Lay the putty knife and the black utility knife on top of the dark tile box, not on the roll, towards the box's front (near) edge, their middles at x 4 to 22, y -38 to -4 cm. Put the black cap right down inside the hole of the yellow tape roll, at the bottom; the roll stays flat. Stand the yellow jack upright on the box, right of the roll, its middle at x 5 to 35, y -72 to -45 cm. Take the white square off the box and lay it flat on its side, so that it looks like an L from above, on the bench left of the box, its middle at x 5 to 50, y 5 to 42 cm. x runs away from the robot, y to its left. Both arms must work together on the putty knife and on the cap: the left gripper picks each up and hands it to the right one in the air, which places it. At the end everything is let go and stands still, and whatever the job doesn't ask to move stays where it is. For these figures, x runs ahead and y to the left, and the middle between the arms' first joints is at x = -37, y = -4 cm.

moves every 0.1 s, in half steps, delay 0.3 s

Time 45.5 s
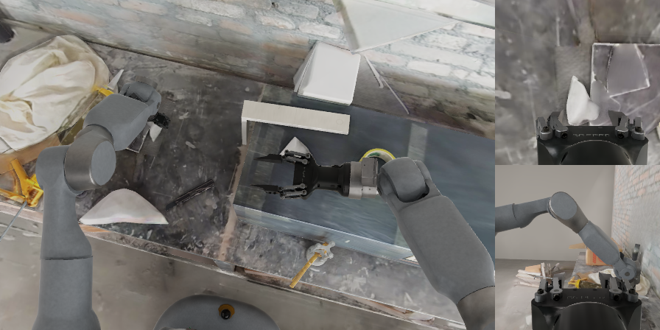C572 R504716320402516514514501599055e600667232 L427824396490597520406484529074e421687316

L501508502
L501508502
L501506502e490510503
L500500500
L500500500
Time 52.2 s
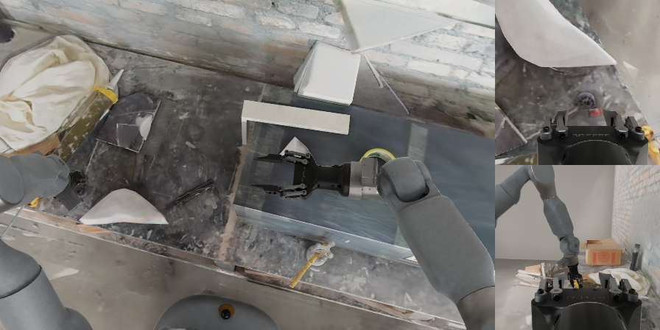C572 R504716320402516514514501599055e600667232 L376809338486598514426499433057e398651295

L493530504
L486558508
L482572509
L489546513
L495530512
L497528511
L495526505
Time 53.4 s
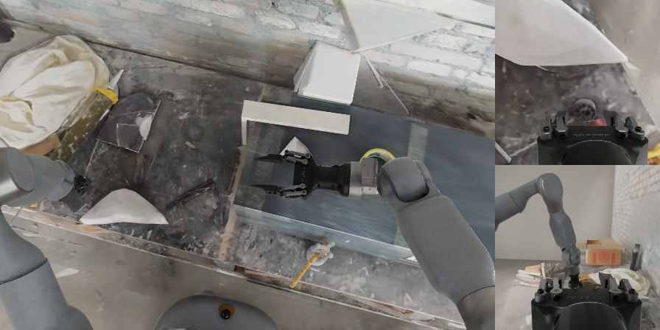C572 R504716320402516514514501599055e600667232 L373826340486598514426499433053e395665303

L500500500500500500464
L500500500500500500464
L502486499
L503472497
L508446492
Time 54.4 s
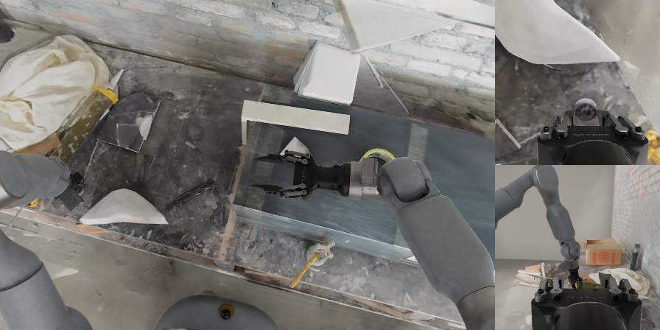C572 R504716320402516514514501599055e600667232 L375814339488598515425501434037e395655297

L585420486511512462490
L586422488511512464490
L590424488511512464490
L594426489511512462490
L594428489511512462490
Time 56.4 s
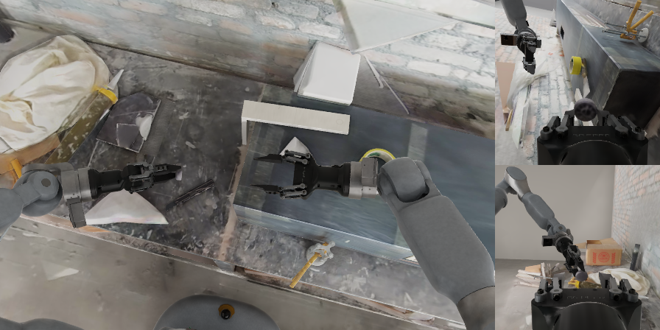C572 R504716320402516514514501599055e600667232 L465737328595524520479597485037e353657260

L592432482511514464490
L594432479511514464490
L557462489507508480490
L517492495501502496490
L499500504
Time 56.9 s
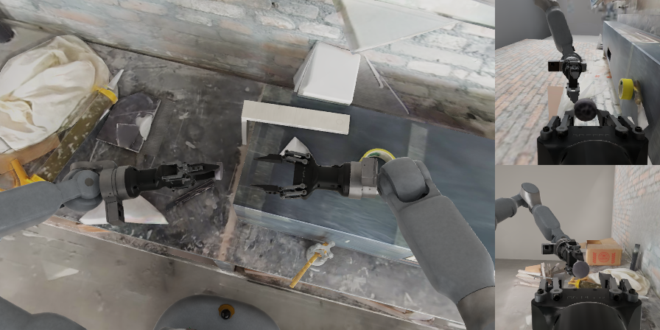C572 R504716320402516514514501599055e600667232 L489720324599489508511599495037e352673275

hold
hold
hold
R482504503
R466506505
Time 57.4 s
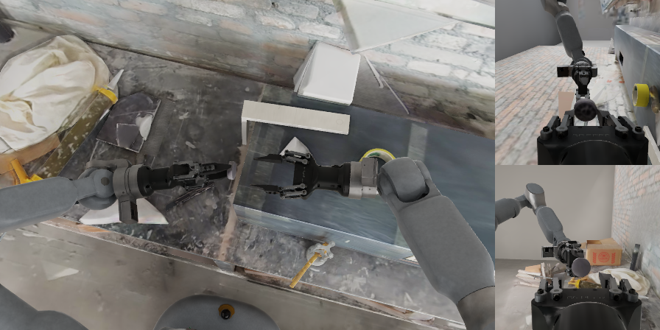C572 R504716320402516514514501599055e599666232 L494717323599484506516599496037e356674282

R459508501
R465506499
R473506499
R477504500
R482502501
R485502500
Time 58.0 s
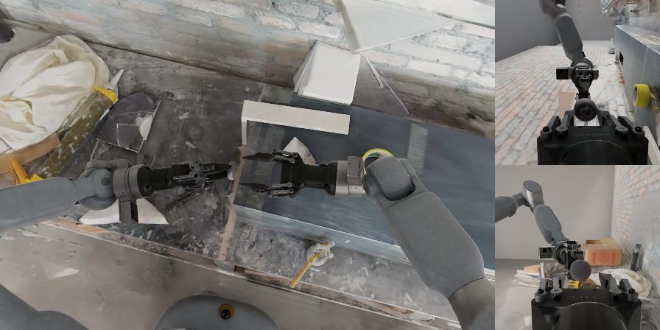C572 R497717322402516514514501599055e598666235 L494717323599484506516599496037e356674282

R487502499
R489502499
R487502499
R488502501
R489502499
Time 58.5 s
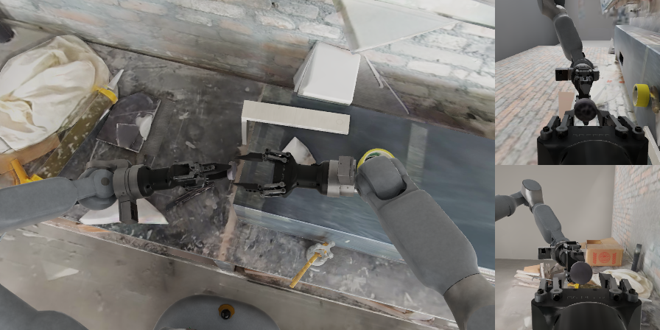C572 R494718322402516514514501599055e596665237 L494717323599484506516599496037e356674282

R496500499500500500460
R498500499500500500460
R498500499500500500460
R498498499500500500464
R498498499500500500464
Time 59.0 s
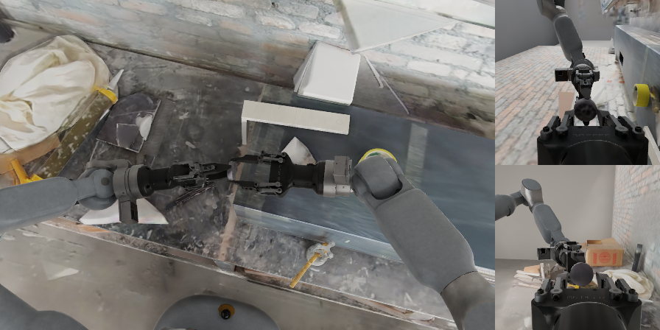C572 R492718322402516514514501599041e596665238 L494717323599484506516599496037e356674282

R498500499500500500464
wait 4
L499500498500502500528
L499500498500502500528
L500500500500500500525
L499500504502498499509
hold
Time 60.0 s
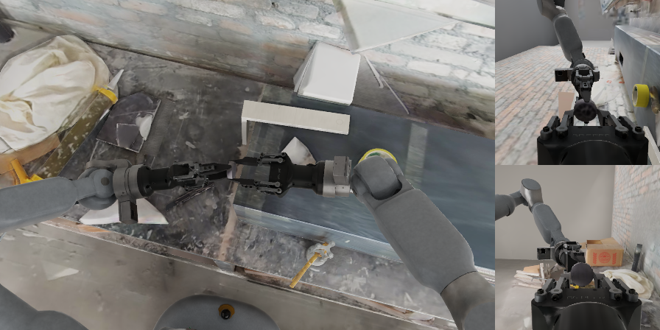C572 R492718322402516514514501599036e596665238 L494717322599484506516599496046e356674281

hold
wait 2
L487502499
L475504498
L448480499498500499481
L429454496498500501481
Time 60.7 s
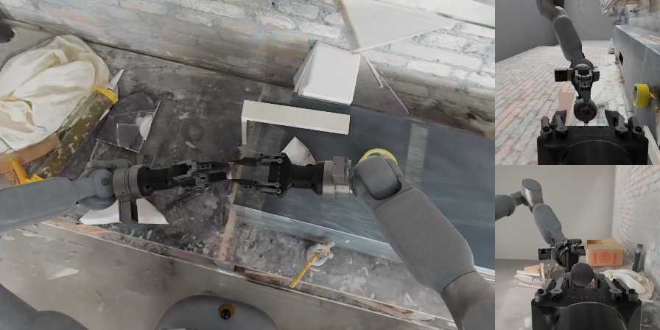C572 R491718322402516514514501599036e596665238 L493717322599484506516599497063e355674280

L452462500502500499486
L487486497
hold
hold
hold
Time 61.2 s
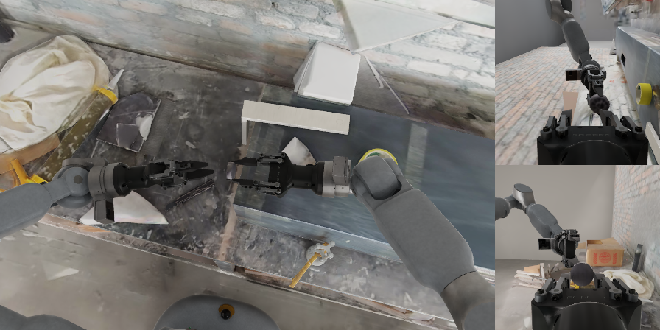C572 R492718322402516514514501599036e596665238 L482711322599484506516599497045e346678268

R507510504503498495490e497498503
R528538511506496482490e490490509
R558578524507494463490e478482518
R596608534506490447490e468474527
R640622544507488432490e457468534
R685620550506488422490e450464536
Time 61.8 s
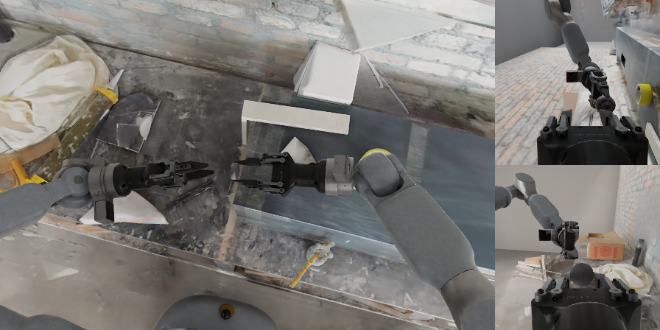C572 R495724323404525512511497599036e594663240 L482711322599484505516599497045e346678268

R722598551504490414490e443462536
R749562548501492411490e441462534
R755518542499494411490e440464530
R743478535497498418490e443468528
R709448525497502428490e450474522
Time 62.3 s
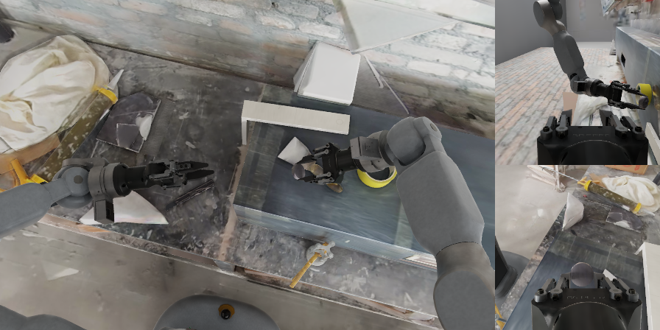C572 R538752331439579503493491599036e583656248 L482711322599484505516599497045e346678268

R660442518498504445490e462480514
R595456508498504468490e476490511
R538482504499502488490e489496505
R510496499
hold
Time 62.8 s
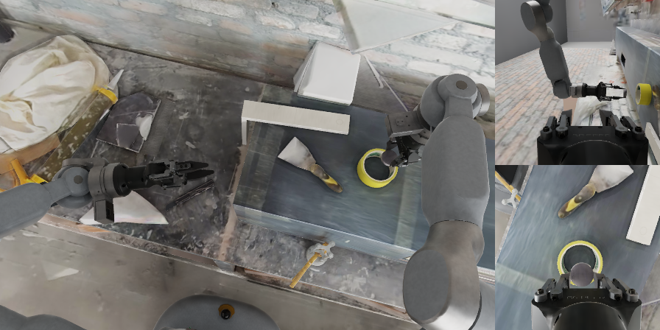C572 R589745337496600499488500599036e571649254 L482711322599484506516599497045e346678268

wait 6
R483514498e488494503
R459538494e469482506
R453546488e462480506
R477528485e480488503
R498506492
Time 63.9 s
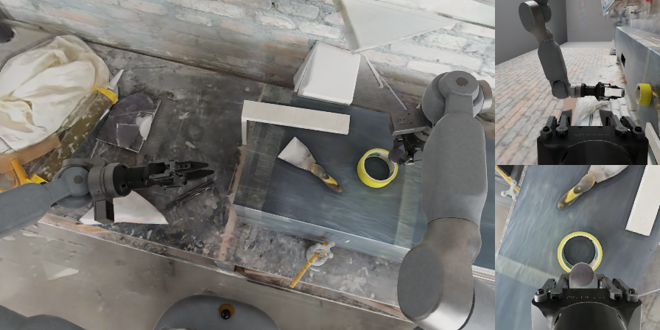C572 R590745338499600500489500599036e569648254 L482712322599484506516599497045e346678268

hold
hold
hold
hold
R501530502
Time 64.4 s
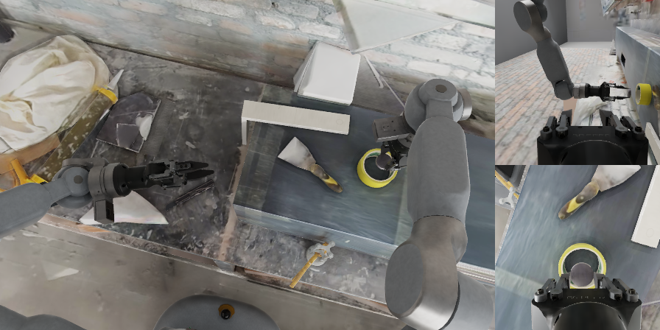C572 R585750336499600499489501599036e565646256 L482712322599484506516599497045e346678268

R501560502
R498564494
R498552492
R499542498e520518505
R499544496e524520504
R493542498
R496530499
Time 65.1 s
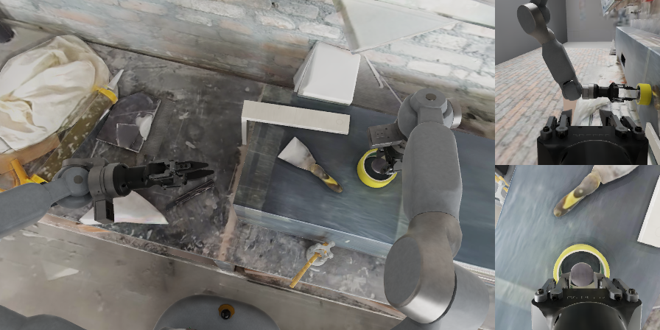C572 R586761336500600499489501599036e566649258 L482712322599484506516599497045e346678268

R498522499
R500512500500500500514
R499506498500500500506
hold
hold
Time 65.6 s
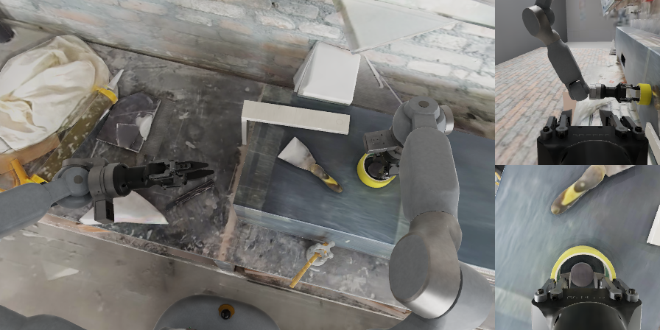C572 R585768336499600499489501599036e569652259 L482712322599484506516599497045e346678268

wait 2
R500494500
R500488500
R500474500e511496487
R499462502e512494484
R498446507
R498436507
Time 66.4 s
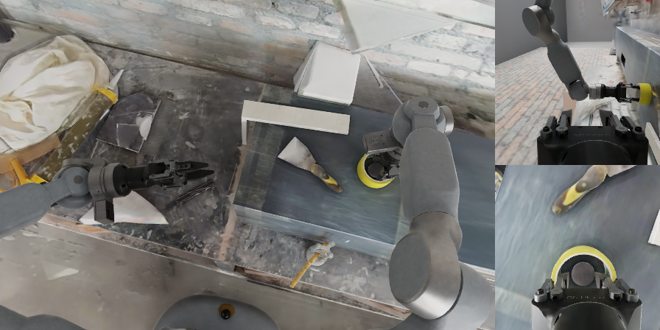C572 R586767335499600499489501599042e569652258 L482712322599484506516599497045e346678268

R500408508502500499530
R498384507502498499530
R499418511504498501522
R499468511504500501506
hold
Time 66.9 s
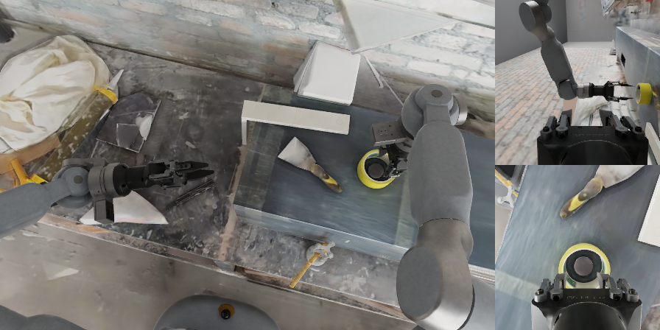C572 R586751335499600497489502599058e569648254 L482712322599484506516599497045e346678268

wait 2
L499500504498498501500e500500500
L501504510496496501500e502496501
L503510518492494502500e506492507
L503520526486492504500e511488511
L503528534483490505500e514486513
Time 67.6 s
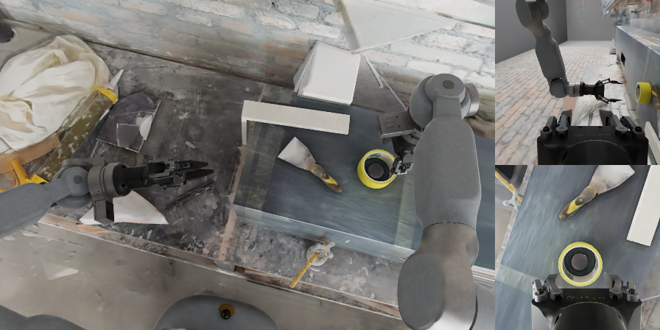C572 R585744336499600499489500599071e569646252 L482712323598484507516599496045e346678269

L501536543479488508500e517482516
L501544549477486508500e519480518
L498552554474482511500e522478521
L494564555470480512500e527476522
L492570554468480513500e529474525
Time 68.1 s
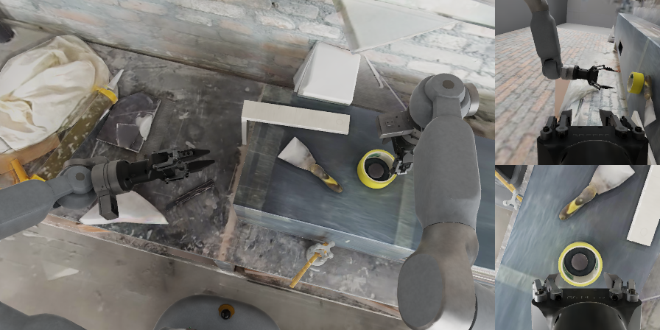C572 R585744336499600499489500599071e569646252 L482718331598489518514597483045e349674272

L490584554466480513500e532476529
L485590552465478516500e535476530
L481598546461478517500e539476531
L477602539459478517500e542478532
L471610532459476517500e544480534
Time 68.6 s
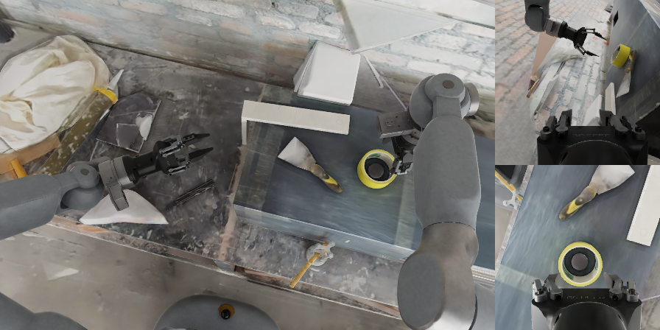C572 R585744336499600499489500599071e569646252 L480735346593507537510590457045e356669278

L469612523459476517500e546482533
L466614511457476516500e549484535
L464612503457476516500e548486533
L463610493457476516500e550488532
L462604483459478515500e550490532
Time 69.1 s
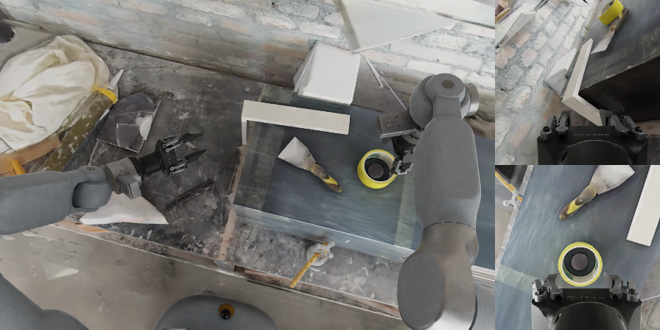C572 R585744336499600499489500599071e569646252 L474762355580536548512569429045e367663286

L464598474459478515500e551492530
L465592470460478513500e549496528
L470584465461478510500e549498528
L471578462464478512500e548500526
L477568459467480509500e545500523
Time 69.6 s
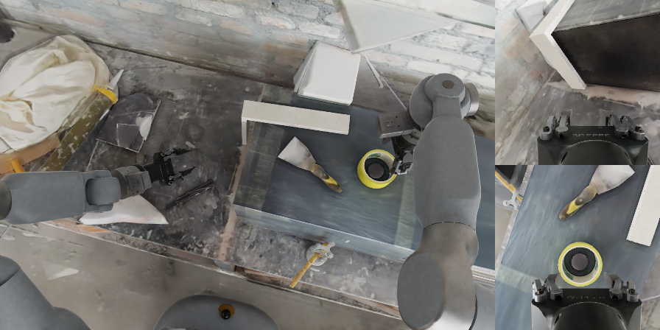C572 R585744336499600499489500599071e569646252 L464788353564563544523540411045e380661294

L480558458469482506500e542502520
L481552460471484508500e540504518
L486542464477486506500e535504515
L491536467480486503500e531504515
L492530469482488503500e526504512
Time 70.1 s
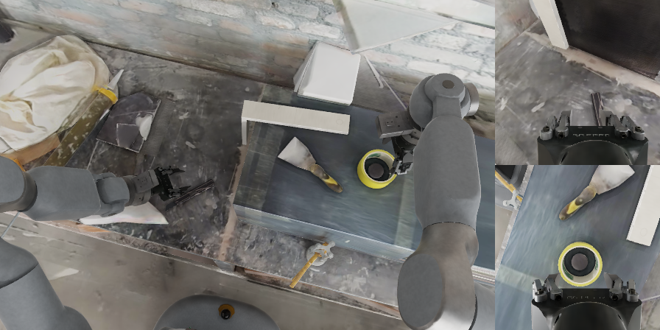C572 R585744336499600499489500599071e569646252 L458806343551580533538513409045e391661300

L494522477485490504500e521502509
L496516485490494503500e516502506
L501508489494498500500e509502504
L500504494e504500501
hold
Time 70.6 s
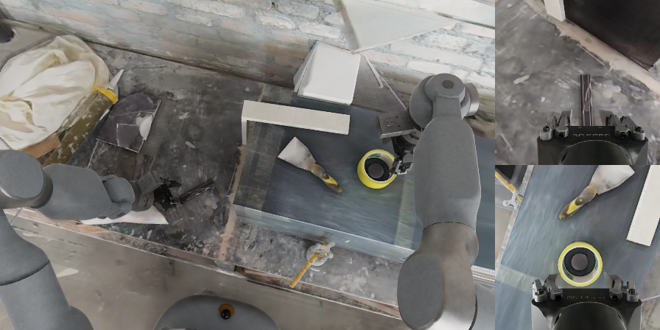C572 R585744336499600499489500599071e569646252 L455814336545586525548500412045e398662303

hold
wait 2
L512526507
L525552516
L523540515
L516524514
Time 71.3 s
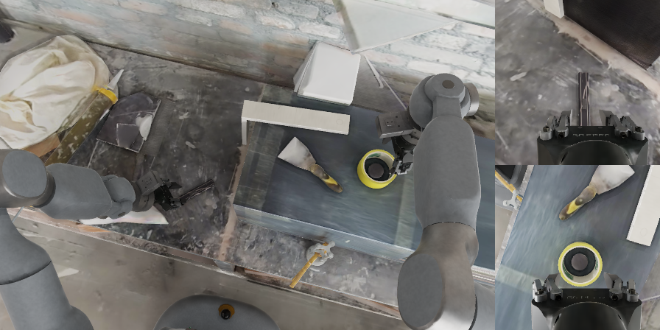C572 R585744336499600499489500599071e569646252 L456815335545586523549498413045e399663304

L514520513
L515520509
L513516509
L508508506502500499460
L503502503502500499460
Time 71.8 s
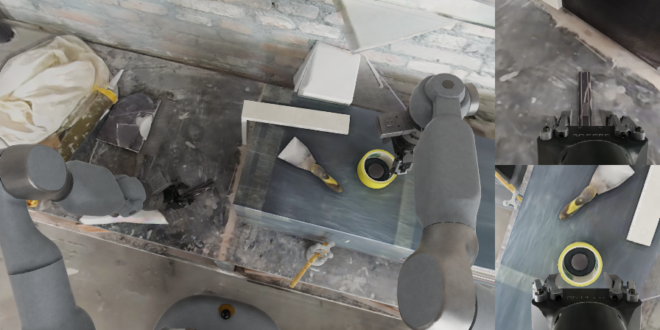C572 R585744336499600499489500599071e569646252 L460824338545587523549498413045e403671309

L502498501500500500466
L502500499500500500480
L502500499500500500480
L502500499500500500480
L502450499
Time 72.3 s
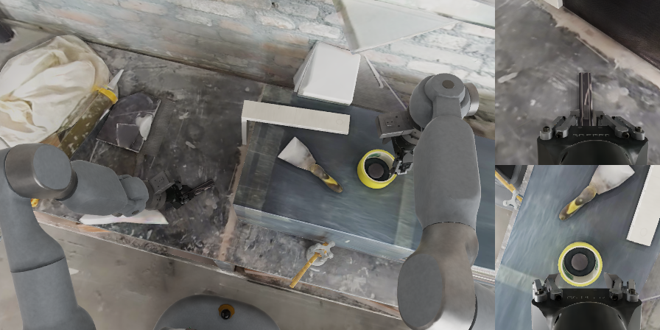C572 R585744336499600499489500599071e569646252 L461826339545586524549499413022e404671309

L502402499
L506376500501518498490
L502386491500534500490
L496388501502538499490
L499384504502540499490
L496384509502538501490
L499384513504538501490
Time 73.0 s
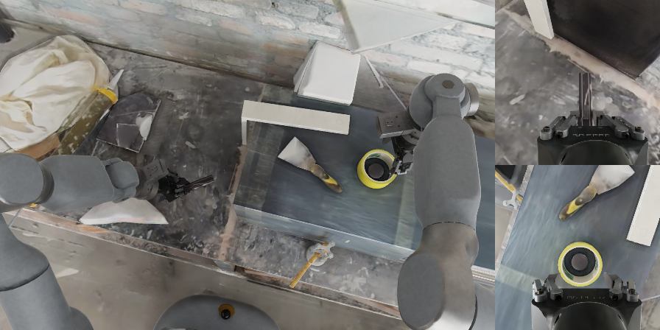C572 R585744336499600499489500599071e569646252 L461802337548586515534498406022e400654298

L506390507504534499490
L516394504502530499490
L533400493502530499490
L549406489504530499490
L560418478502530499490
